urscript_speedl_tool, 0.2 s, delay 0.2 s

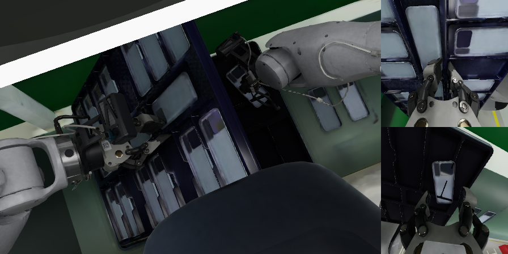R 160 932 311, -13 98 15, 74 0 67, 69. L -50 629 117, 87 35 34, 37 -1 -93, 10. Camera 1003, 0 98 20, 100 0 0

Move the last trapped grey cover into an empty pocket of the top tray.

speedl(in_tool([-0.011, -0.004, 0.067, 0.00, 0.01, -0.01]), a=5) # right
rq_move(107) # right
speedl(in_tool([0.000, 0.000, 0.000, 0.00, 0.00, 0.00]), a=5) # left
rq_move(255) # left
